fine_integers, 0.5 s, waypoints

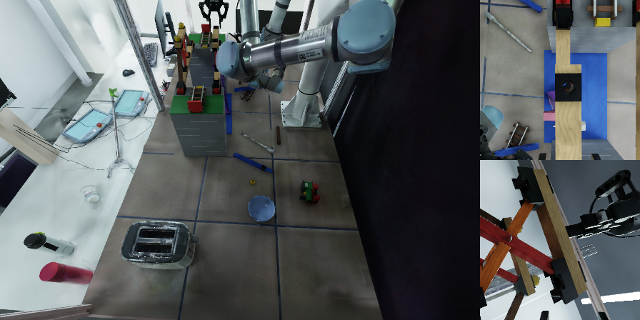R 501 -102 453, 76 18 62, -53 -39 76, 48. L 552 5 563, 1 2 -100, 100 7 2, 44. Camera 384 1118 1019, 2 -57 -82, -100 -5 1
50088,-10163,45257,7681,7417,18990,4788,55175,479,56283,-21378,-22999,-347,4411

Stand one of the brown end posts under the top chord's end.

50148,-10137,45250,7681,7403,18956,4796,55267,475,56741,-21364,-23037,-375,4416
